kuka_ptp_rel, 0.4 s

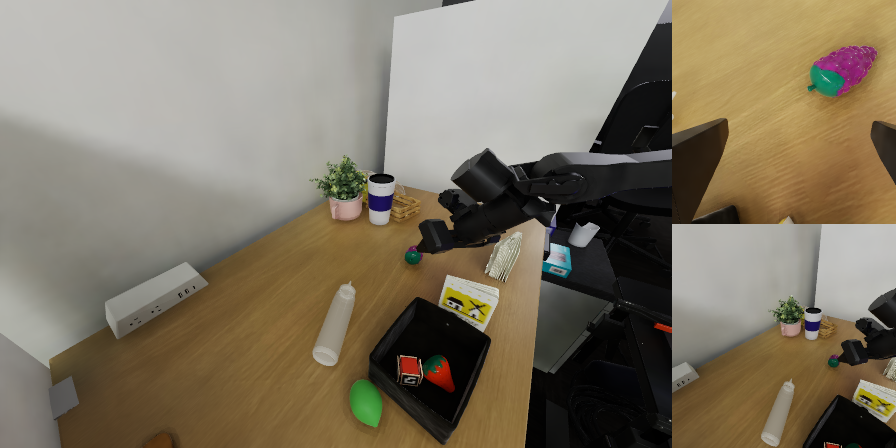R joints 13 132 117 -40 14 40, 578 88 325, 61 -11 -79, -45 -86 -23, 82. Camera 491 538 652, 54 -66 -53, -79 -61 -4

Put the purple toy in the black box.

PTP_REL {A1 -2.88, A2 2.16, A3 -2.94, A4 5.46, A5 2.90, A6 1.29}
GRIP(81.7)
